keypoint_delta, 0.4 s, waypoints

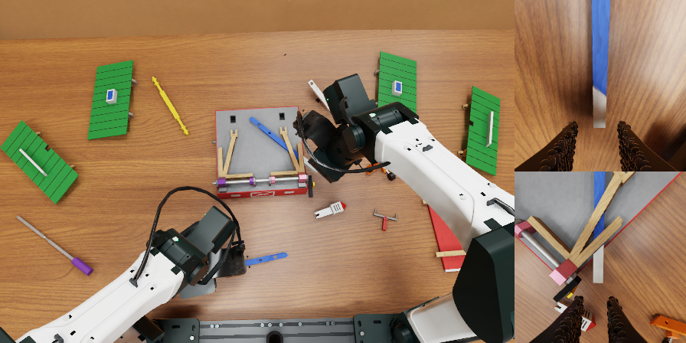R 134 677 274, -20 97 16, 66 1 76, 18. L -124 754 56, -3 100 0, 21 1 -98, 33. Camera 789, 0 94 35, 100 0 0

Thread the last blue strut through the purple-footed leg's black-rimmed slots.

R500500500503501503497501496 L499520500501499493498500502
